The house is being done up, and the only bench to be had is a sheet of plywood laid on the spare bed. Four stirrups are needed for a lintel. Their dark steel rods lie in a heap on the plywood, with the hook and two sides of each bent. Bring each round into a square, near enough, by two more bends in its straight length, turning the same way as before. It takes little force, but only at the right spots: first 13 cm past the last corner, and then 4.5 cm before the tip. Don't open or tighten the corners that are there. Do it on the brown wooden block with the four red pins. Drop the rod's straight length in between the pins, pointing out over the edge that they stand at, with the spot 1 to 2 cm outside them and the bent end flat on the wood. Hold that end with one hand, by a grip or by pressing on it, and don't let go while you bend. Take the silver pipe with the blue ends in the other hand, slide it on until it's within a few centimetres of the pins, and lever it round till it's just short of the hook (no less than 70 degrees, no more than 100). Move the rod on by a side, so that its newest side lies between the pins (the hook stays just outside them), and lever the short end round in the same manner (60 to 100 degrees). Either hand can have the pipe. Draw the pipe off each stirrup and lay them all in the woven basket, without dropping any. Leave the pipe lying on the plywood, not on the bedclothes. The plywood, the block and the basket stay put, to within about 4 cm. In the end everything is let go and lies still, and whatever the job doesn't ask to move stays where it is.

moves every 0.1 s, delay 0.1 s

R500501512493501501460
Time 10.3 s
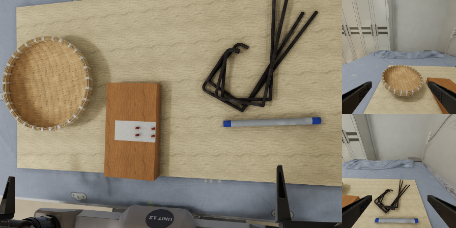C603 R533604228495548588600500506094 L367622210496529596600498504094

R501502523487503502460
R501507541479505502460
R500515552473506502467
R497528559469505502479
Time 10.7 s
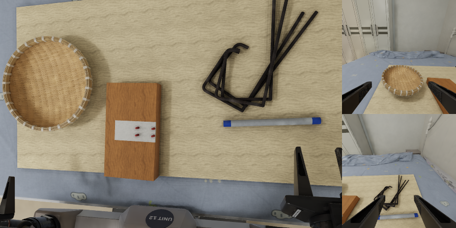C603 R533605239498567574600505498036 L367622210496529596600498504094

R497538560468506501492
R496549556469506499500
R495556553470506498500
R494564544471506497500
